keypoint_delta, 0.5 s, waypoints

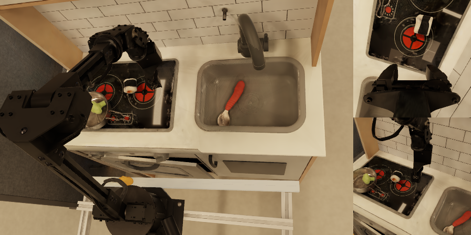R -230 619 330, -1 100 0, -23 0 97, 49. Camera 767, -26 91 32, 96 27 0

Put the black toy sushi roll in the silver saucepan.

R415518502488499490517502502
